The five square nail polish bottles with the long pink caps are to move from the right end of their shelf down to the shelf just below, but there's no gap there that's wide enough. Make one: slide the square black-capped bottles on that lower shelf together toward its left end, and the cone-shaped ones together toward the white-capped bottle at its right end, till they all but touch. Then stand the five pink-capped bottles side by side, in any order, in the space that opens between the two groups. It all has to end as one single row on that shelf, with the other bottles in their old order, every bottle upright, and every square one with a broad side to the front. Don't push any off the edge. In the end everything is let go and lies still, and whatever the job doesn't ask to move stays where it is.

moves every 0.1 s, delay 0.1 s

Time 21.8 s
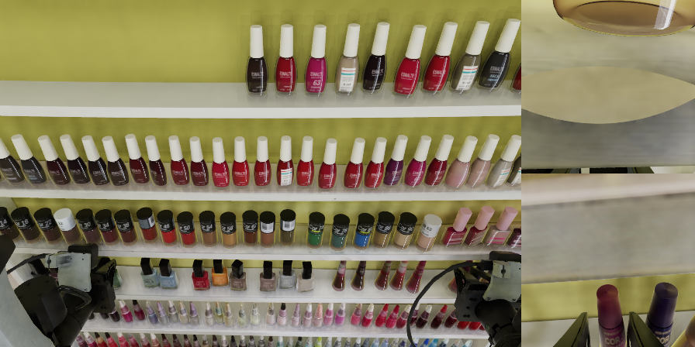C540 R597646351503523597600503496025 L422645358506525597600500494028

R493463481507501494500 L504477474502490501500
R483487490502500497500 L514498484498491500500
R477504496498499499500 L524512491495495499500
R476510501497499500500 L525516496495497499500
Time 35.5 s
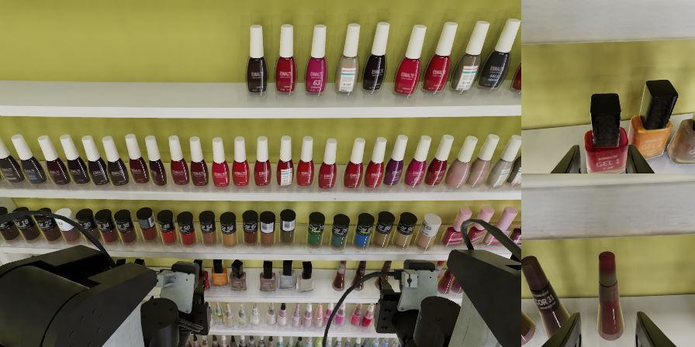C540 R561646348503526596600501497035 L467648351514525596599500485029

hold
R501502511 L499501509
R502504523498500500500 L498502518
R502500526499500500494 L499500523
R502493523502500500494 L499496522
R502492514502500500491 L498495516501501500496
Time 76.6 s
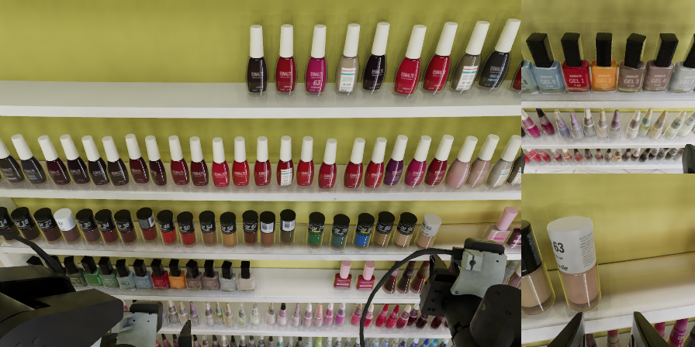C540 R576622343515515598599501484030 L455645327504538592600500496097

R528483501502492500500
R529481503502493500500
R529479503502493499500
R517484502502493499500
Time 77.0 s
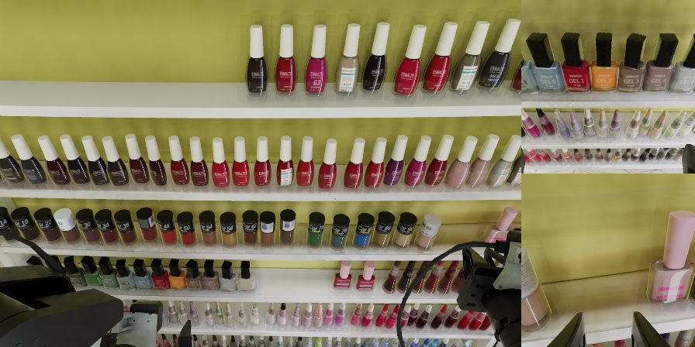C540 R587617342513514598599502486030 L455645327504538592600500496097

R515486501502493499500
R514490501501494500500
R519488501501495500500
R513490501501496499500
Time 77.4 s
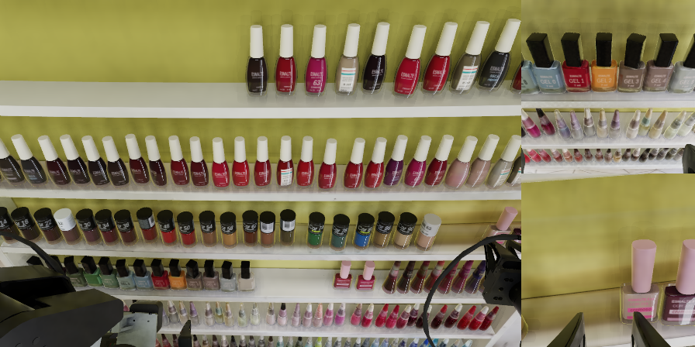C540 R595612342510512599599502490030 L455645327504538592600500496097

R509494505501496499500
R506499509500496500500
R508502510
R508508509
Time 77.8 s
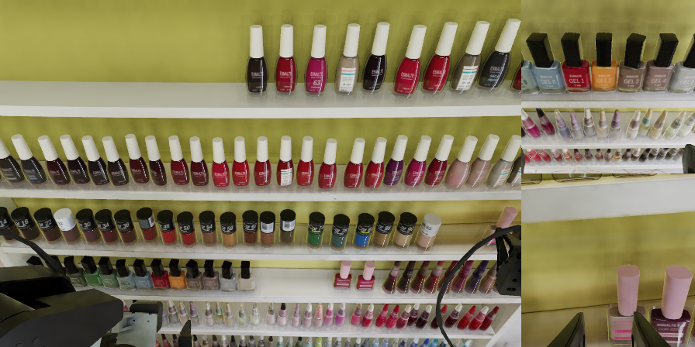C540 R598608344508509599600501492030 L455645327504538592600500496097

R509514507497498501500
R509518507496499502500
R509518507496499502500
R508516506496499502500
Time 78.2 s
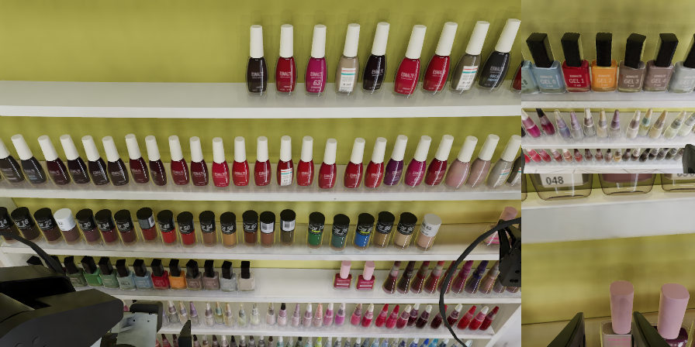C540 R600606347507507599600501492030 L455645327504538592600500496097

R507516504496499502500
R506515502497499501500
R505516501496499501500
R505515500496499501500
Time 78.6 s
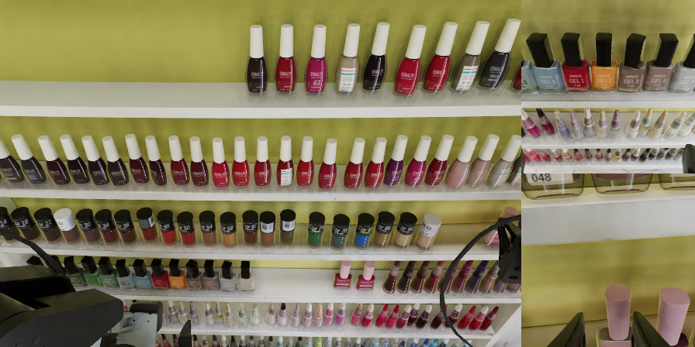C540 R600607348507507599600501492030 L455645327504538592600500496097

R505514500497499501500
R505514500497499502500
R503512500497499502500
R501507500
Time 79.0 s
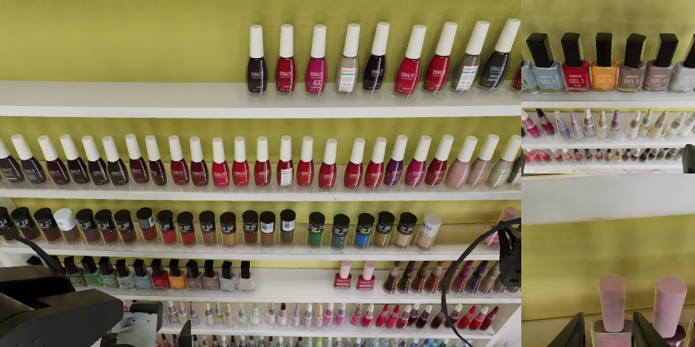C540 R602609348507509599600501493030 L455645327504538592600500496097

R500502501
hold
hold
hold
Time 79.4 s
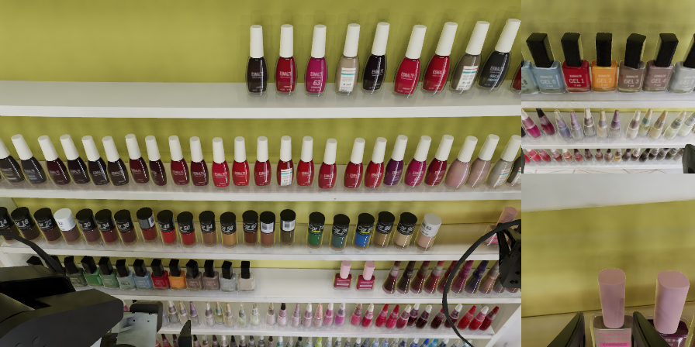C540 R602610348506510599600502494030 L455645327504538592600500496097

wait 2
R499503509496501500500
R498505519492501499500
R498499523494501498500
R496491523497500496500
R496491516499500497500
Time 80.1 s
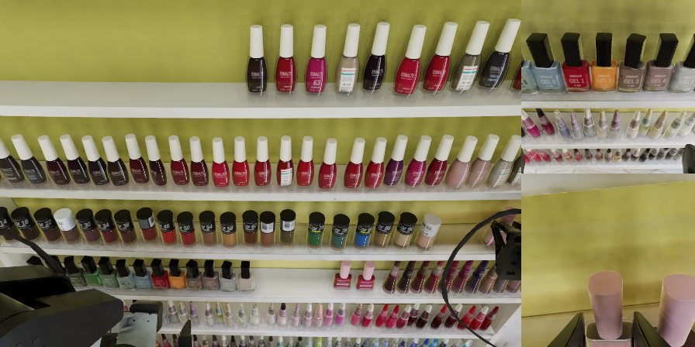C540 R602612353506519598600503493030 L455645327504538592600500496097

R496492510501500497500
R496495506501500498479
R495497504501500499479
R494496503502500499490
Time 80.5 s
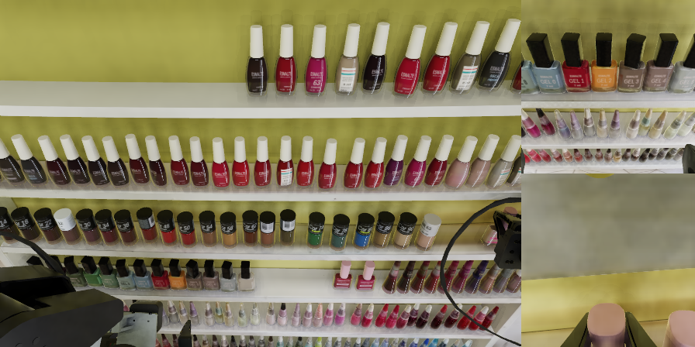C540 R603610355506519598600502494020 L455645327504538592600500496097

R493497502502499500494
R494483486504499499494
R495470470506498497494
R490472464506496497504
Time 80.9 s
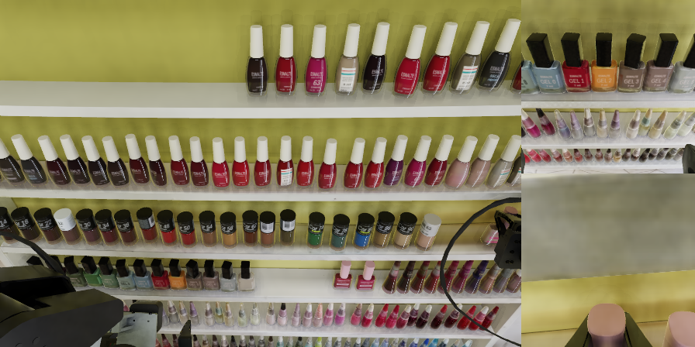C540 R603610355506518598600501494017 L455645327504538592600500496097

R489474467506494497500
R486486472504493497500
R486493472503494497500
R482505480502497499500
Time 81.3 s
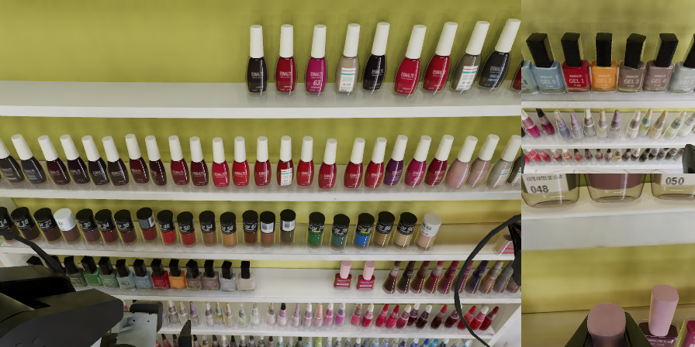C540 R601605344502516599600501497017 L455645327504538592600500496097

R478516488500499500500
R476525493497500502500
R473529494496501503500
R473529491497503503500
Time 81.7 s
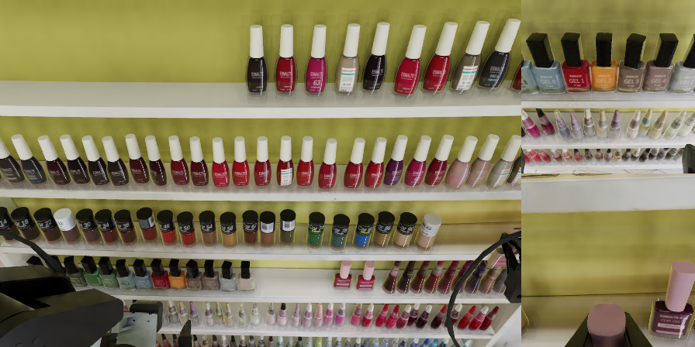C540 R596609341500515599600499500017 L455645327504538592600500496097

R468524493497502503500
R464523495496500503500
R461520496497500502500
R460519495
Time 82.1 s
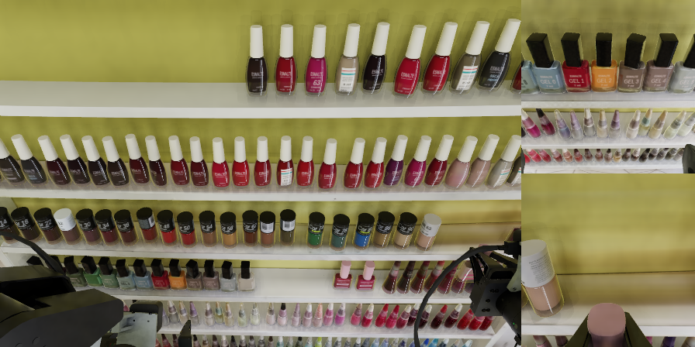C540 R585616341498517599600500502017 L455645327504538592600500496097

R460520495498503502500
R462521494497504502500
R465520494497504502500
R466519493497505502500
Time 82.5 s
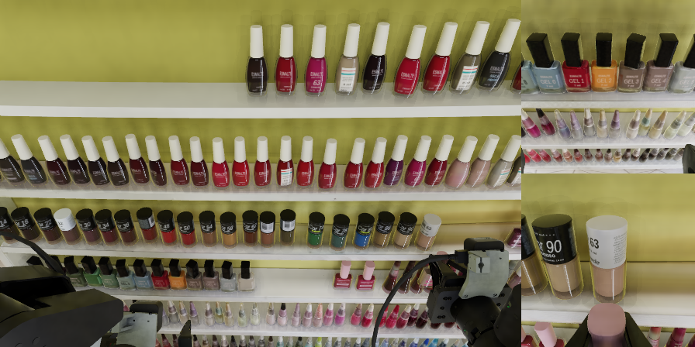C540 R571621341495518598600500505017 L455645327504538592600500496097

R466519493498505502500
R466519493498505502500
R467519492497506502500
R467518492497506502500
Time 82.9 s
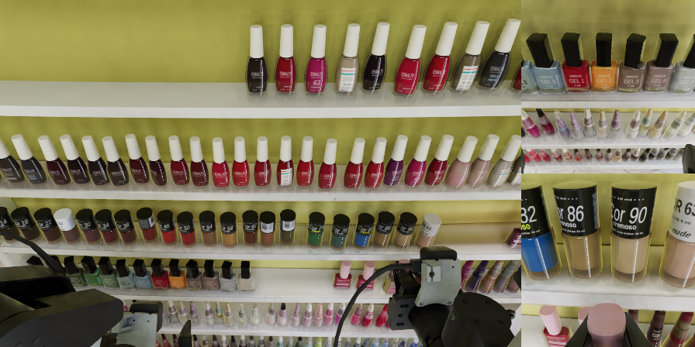C540 R559626342495519598600500505017 L455645327504538592600500496097

R468515493499506501500
R469514495499506501500
R469512497500506501500
R469508500501506502500
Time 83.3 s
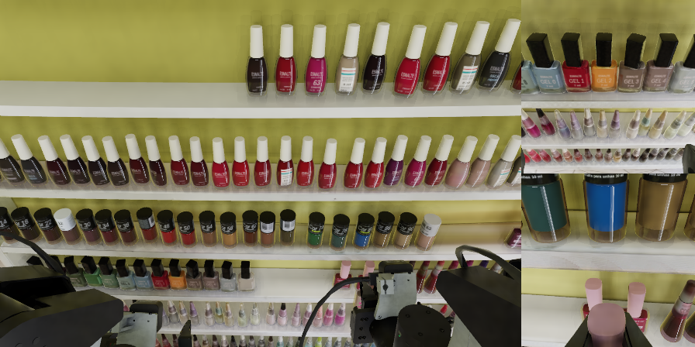C540 R545634340495523597600499505017 L455645327504538592600500496097

R481504499502506502500
R485503499502506502500
R486503499502505502500
R482502499502504502500
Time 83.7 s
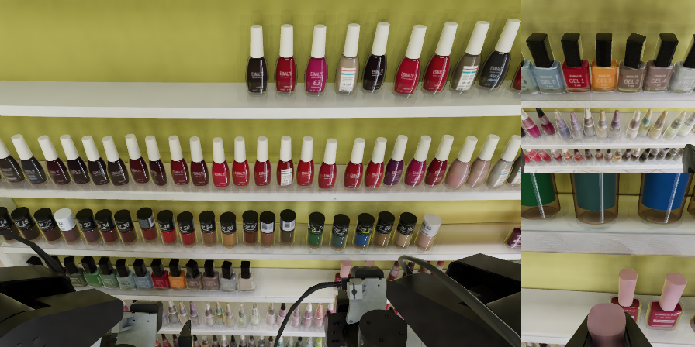C540 R536638340497524597600498503017 L455645327504538592600500496097

R485501498502503502500
R490500501503504502500
R493501504503503502500
R494500505503503502500
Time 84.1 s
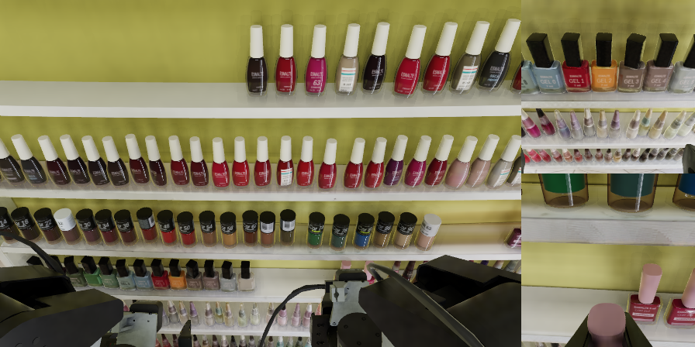C540 R531640341498524597600498503017 L455645327504538592600500496097

R494499505503502502500
R493498504503502502500
R493499503502502502500
R493498503502501502500
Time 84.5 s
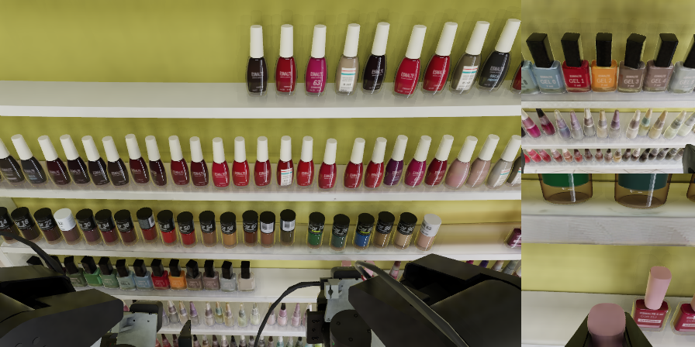C540 R530642344499522597600498502017 L455645327504538592600500496097

R495498501502501502500
R496499499
R497498497
R497497498
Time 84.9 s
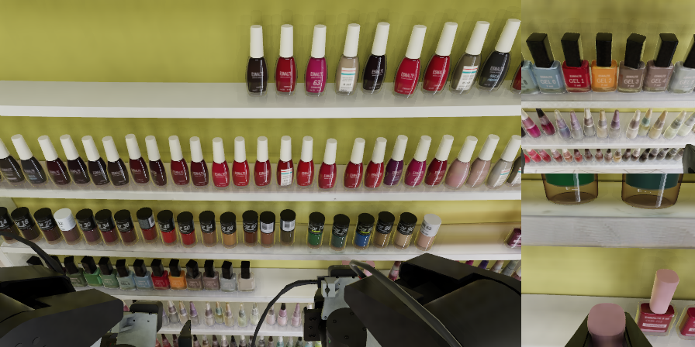C540 R529642345499522598600498501017 L455645327504538592600500496097

R497496498
R497496498
R497496498
R499497498
R500498499
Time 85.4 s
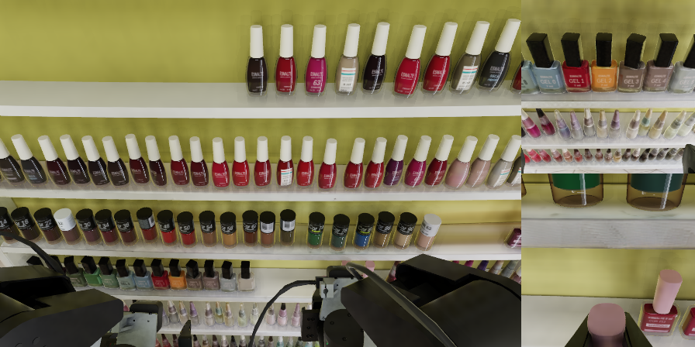C540 R528642344499521598600499501017 L455645327504538592600500496097

hold
hold
hold
R501500512
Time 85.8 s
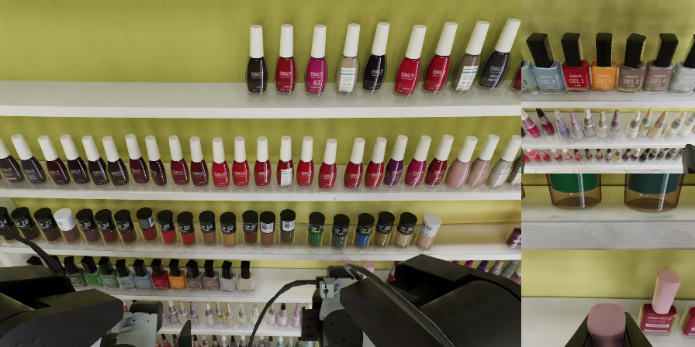C540 R528641344500521598600500500017 L455645327504538592600500496097

R502500524500498499500
R503503533
R506507535501498499500
R508514527501498498500
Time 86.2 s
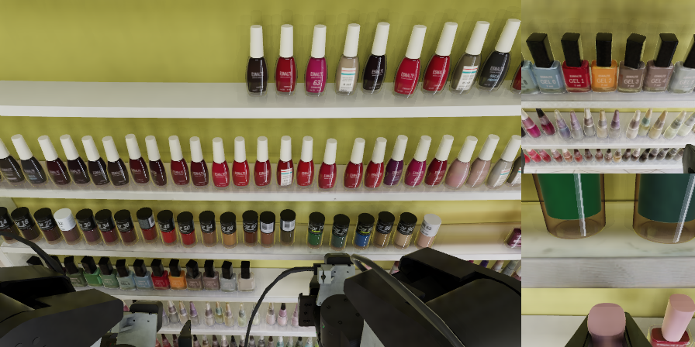C540 R528640351499518598600501500017 L455645327504538592600500496097

R509517519501498498500
R509519511
R508518508500499498500
R503519505
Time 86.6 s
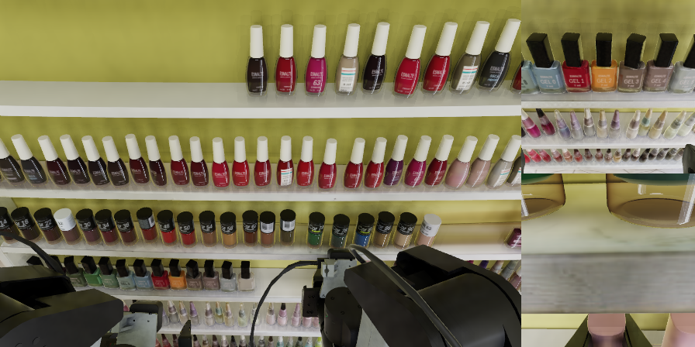C540 R531645357500517599600501500017 L455645327504538592600500496097

R499520502499499499500
R500509500498499499515
R502504498496499498515
R502487484498499498509
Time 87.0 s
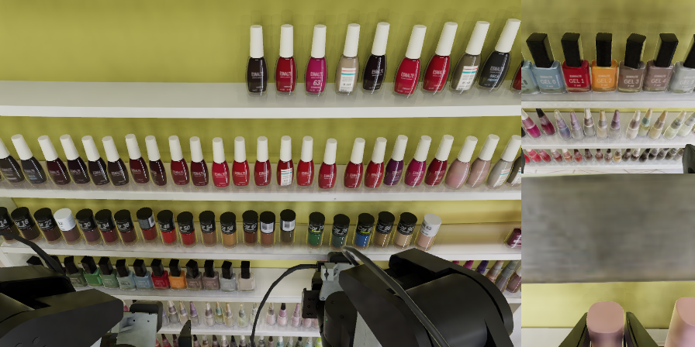C540 R531648358500515599600502500021 L455645327504538592600500496097

R501466472501500500500
R502460468501500501500
R504464471501500501500
R519476480499505501506
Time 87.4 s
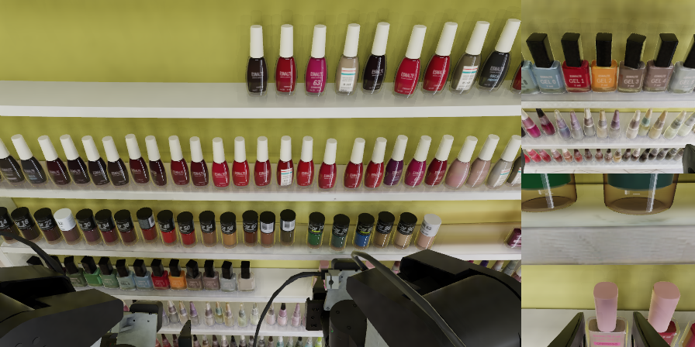C540 R531642348500519598600501500030 L455645327504538592600500496097

R529482487498509500506
R527479493500508501500
R524477494501507501500
R527488495499504500500
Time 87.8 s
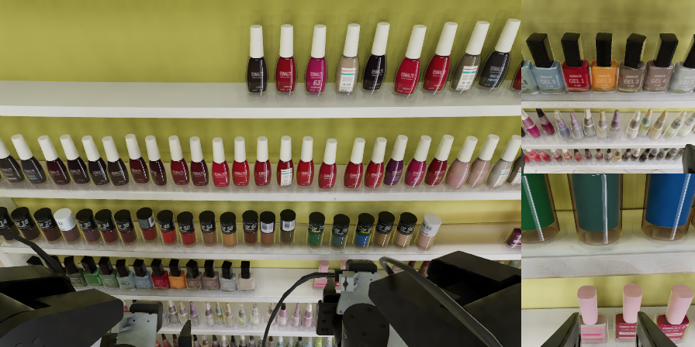C540 R536636344504520598600501495035 L455645327504538592600500496097

R531499496497502498500
R537499497497500498500
R536492497499498498500
R535483498501496498500
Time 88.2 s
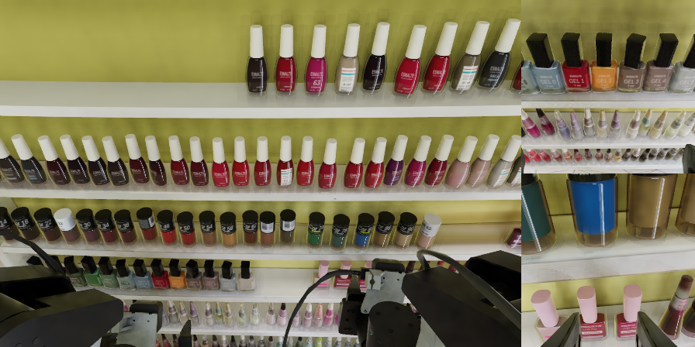C540 R545635342510521597599501489035 L455645327504538592600500496097

R533479499503495498500
R532479499503495498500
R531481498502495498500
R531481498502494498500
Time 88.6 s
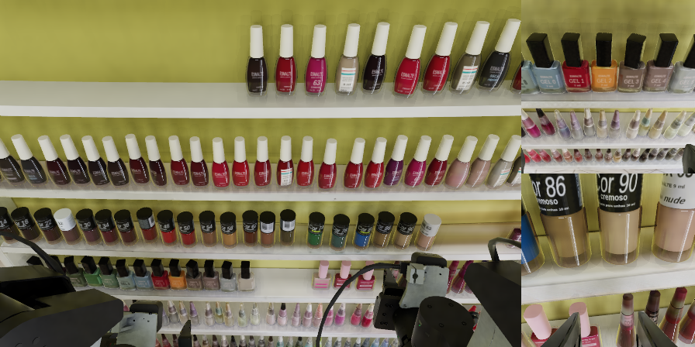C540 R560630342512519597599502488035 L455645327504538592600500496097

R531482498501494498500
R531483497501494498500
R530483497502494498500
R530482497502494498500
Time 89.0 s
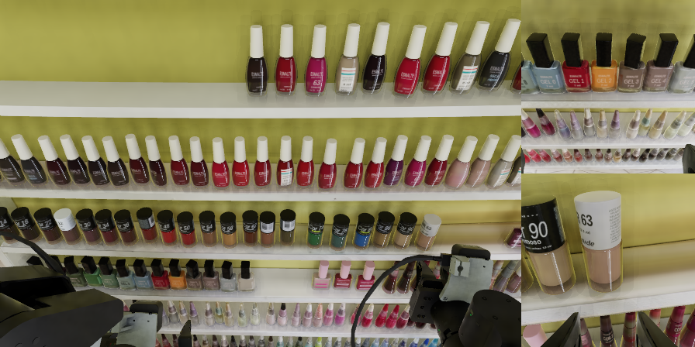C540 R573624342512517598599503488035 L455645327504538592600500496097

R530482498502494498500
R530477500503494498500
R531474502504494497500
R531473503505494497500
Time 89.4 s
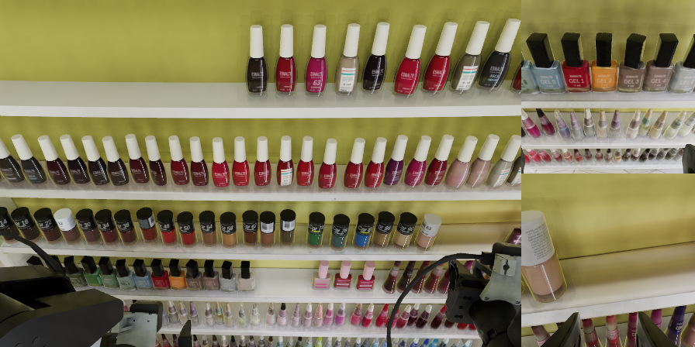C540 R585622340511518598599504488035 L455645327504538592600500496097

R532473502505495497500
R532474502504495497500
R533473501504495497500
R521477501504495496500
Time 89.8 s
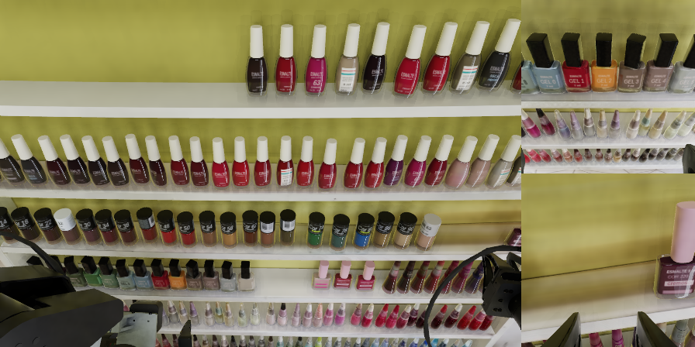C540 R597617340511516598599505488035 L455645327504538592600500496097

R518478501504495496500
R517480501503495497500
R522479500504496497500
R515481500504496496500
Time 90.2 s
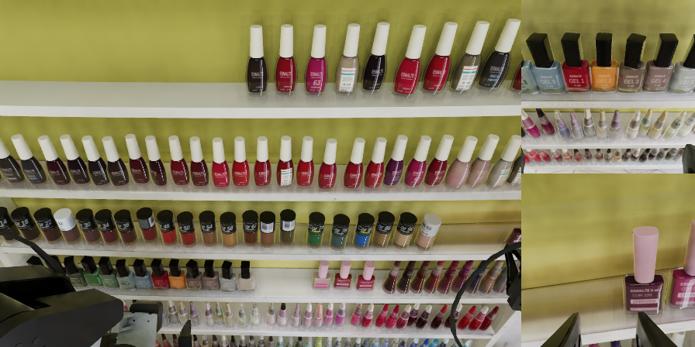C540 R603614340510514598599505489035 L455645327504538592600500496097

R510486504503496497500
R507491508501497497500
R509494509501498498500
R509499508
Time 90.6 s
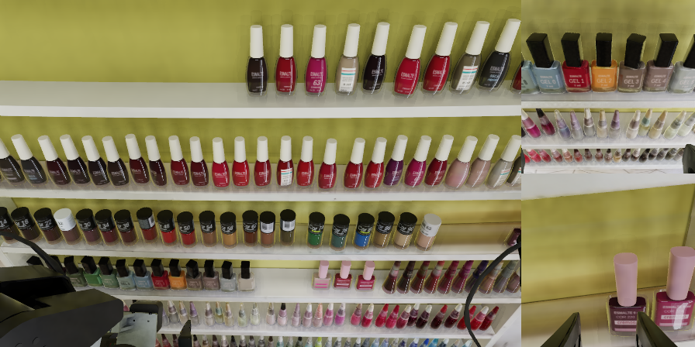C540 R607609342509510599600504491035 L455645327504538592600500496097

R509503507
R509506507
R509505507
R508505506
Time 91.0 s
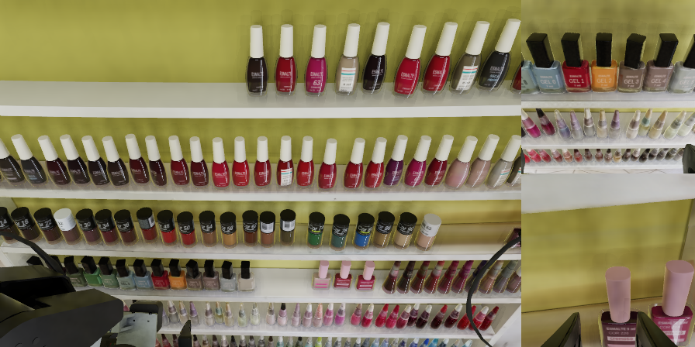C540 R609609344509509599600503491035 L455645327504538592600500496097

R506504503
R505504501
R504504501
R504504501
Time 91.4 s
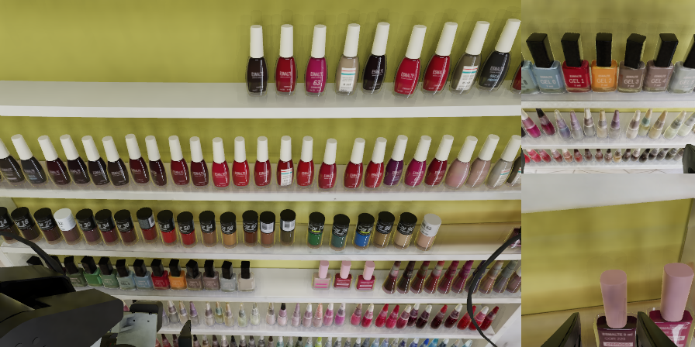C540 R610609345509509599600503491035 L455645327504538592600500496097

R504504501
R504503500
R503501499
hold
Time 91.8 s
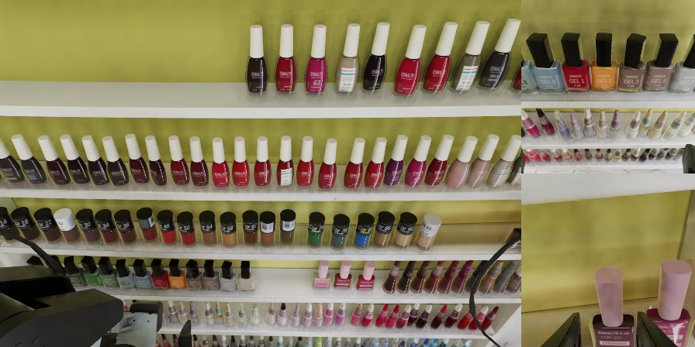C540 R611610346508510599600503492035 L455645327504538592600500496097

hold
hold
hold
hold
